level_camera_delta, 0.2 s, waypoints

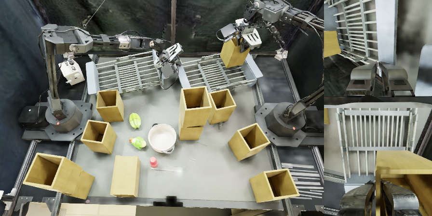R 334 653 657, -1 100 2, -25 -2 97, 6. L 68 733 653, 62 77 14, -76 64 -13, 1. Camera 831, -2 87 49, 100 3 0

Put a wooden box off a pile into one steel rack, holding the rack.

R503508497498500499494 L493523495497500505501
